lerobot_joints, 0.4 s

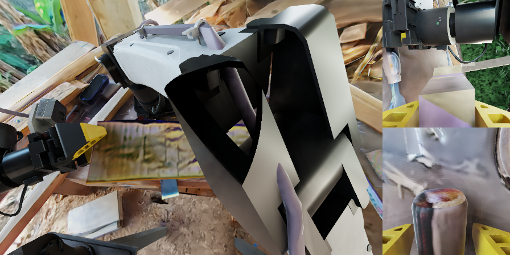R joints 48 142 122 -61 6 29, 362 140 18, 18 4 -98, 30 -95 2, 52. L joints 38 72 28 -46 81 15, 226 198 145, 61 -77 -17, -11 -30 95, 40. Camera 117 -6 404, 48 11 -87, 12 -99 -6
{"right_j1.pos": 47.5, "right_j2.pos": 142.5, "right_j3.pos": 122.3, "right_j4.pos": -61.1, "right_j5.pos": 6.2, "right_j6.pos": 29.3, "right_grip.pos": 55, "left_j1.pos": 37.9, "left_j2.pos": 71.9, "left_j3.pos": 28.3, "left_j4.pos": -45.9, "left_j5.pos": 80.6, "left_j6.pos": 15.3, "left_grip.pos": 42}

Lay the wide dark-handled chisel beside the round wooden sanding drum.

{"right_j1.pos": 47.5, "right_j2.pos": 142.3, "right_j3.pos": 122.3, "right_j4.pos": -61.1, "right_j5.pos": 6.2, "right_j6.pos": 29.2, "right_grip.pos": 12, "left_j1.pos": 37.9, "left_j2.pos": 71.9, "left_j3.pos": 28.3, "left_j4.pos": -45.9, "left_j5.pos": 80.6, "left_j6.pos": 15.3, "left_grip.pos": 0}
